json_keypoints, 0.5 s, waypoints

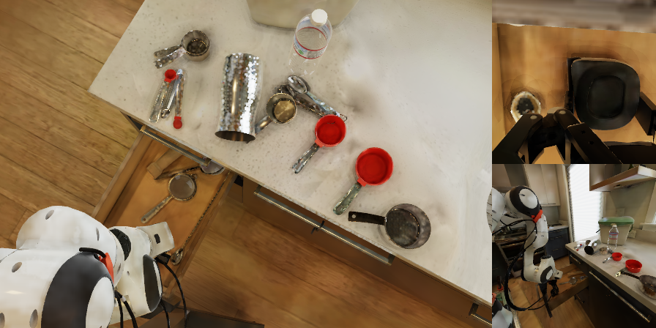R 336 60 -288, 0 0 -100, 20 98 0, 54. Camera 384 -175 884, 19 4 -98, 23 -97 1
{"arm": {"points": [336.2, 59.3, -168.0, 328.7, 23.2, -288.1, 343.7, 96.0, -288.0]}}

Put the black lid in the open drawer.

{"arm": {"points": [335.9, 60.8, -169.2, 332.6, 42.9, -289.1, 340.1, 77.1, -289.3]}}
